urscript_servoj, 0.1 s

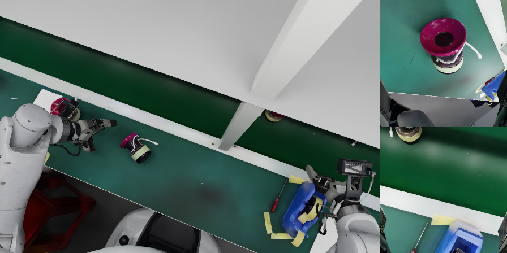R joints -86 -73 113 -117 -57 -25 66, 459 -351 208, 79 21 -58, 26 -97 1, 121. L joints 97 -63 -112 -112 27 47 -86, 326 336 122, 31 -41 -86, 72 -49 49, 109. Camera 245 -1 919, 25 10 -96, 36 -93 0
servoj([-1.5060, -1.2664, 1.9779, -2.0485, -1.0010, -0.4350, 1.1445]) # right
rq_move(0) # right
servoj([1.6901, -1.0984, -1.9490, -1.9501, 0.4627, 0.8204, -1.4998]) # left
rq_move(25) # left

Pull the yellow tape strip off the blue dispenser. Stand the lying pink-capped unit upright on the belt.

servoj([1.6866, -1.0854, -1.9180, -1.9056, 0.3854, 0.8334, -1.4609]) # left
rq_move(35) # left
